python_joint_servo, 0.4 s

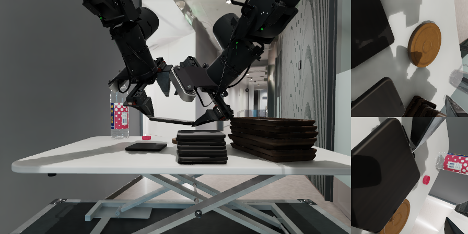R joints 23 115 83 -6 -19 -104, 492 -34 110, 54 59 -60, 43 42 80, 88. L joints -27 125 110 -33 -1 -89, 521 36 120, 58 -29 -76, 68 -35 65, 88. Camera -34 -10 107, 100 1 -4, 1 -100 0
right.servo_j([0.394, 2.014, 1.457, -0.110, -0.332, -1.812])
right.gripper.move(0.088)
left.servo_j([-0.476, 2.176, 1.914, -0.581, -0.011, -1.557])
left.gripper.move(0.088)

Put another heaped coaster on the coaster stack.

right.servo_j([0.365, 1.736, 1.088, 0.065, -0.279, -1.741])
left.servo_j([-0.629, 2.093, 1.780, -0.533, -0.028, -1.620])
